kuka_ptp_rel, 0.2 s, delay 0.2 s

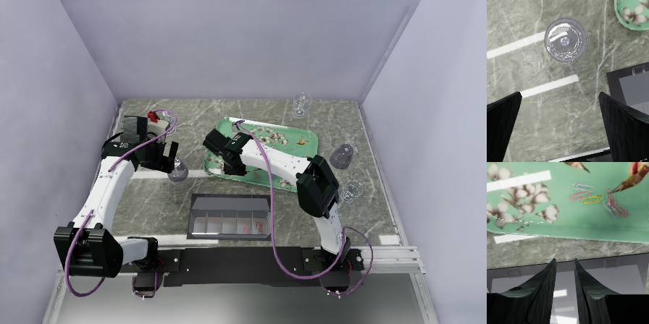R joints 52 118 102 -59 23 58, 296 19 94, 45 -6 -89, -14 -99 0, 19. L joints -4 71 63 -48 8 12, 290 276 168, 54 -16 -83, -29 -96 -1, 86. Camera -178 6 948, 52 -1 -86, -1 -100 1

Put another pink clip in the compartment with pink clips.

R: PTP_REL {A1 -2.11, A2 7.76, A3 11.77, A4 -2.88, A5 0.09, A6 -1.73}
